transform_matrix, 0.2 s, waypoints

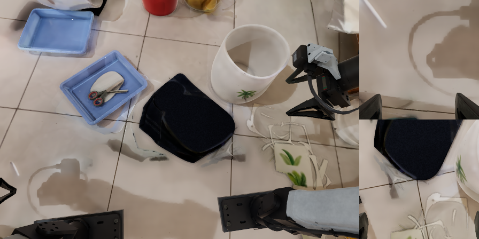R 263 -312 265, 4 46 -89, 91 -38 -15, 98. L 115 449 117, -1 -3 -100, -2 -100 3, 67. Camera 115 -1 621, 30 -9 -95, -11 -99 6
right matrix: 0.404 0.914 0.043 0.263 0.802 -0.377 0.463 -0.312 0.440 -0.152 -0.885 0.265; gripper: 0.098
left matrix: 1.000 -0.015 -0.008 0.115 -0.016 -1.000 -0.026 0.449 -0.008 0.026 -1.000 0.117; gripper: 0.067

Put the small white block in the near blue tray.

right matrix: 0.410 0.911 0.046 0.263 0.799 -0.383 0.463 -0.312 0.439 -0.153 -0.885 0.265
left matrix: 0.993 0.120 -0.007 0.055 0.120 -0.993 -0.001 0.493 -0.007 0.000 -1.000 0.125; gripper: 0.072
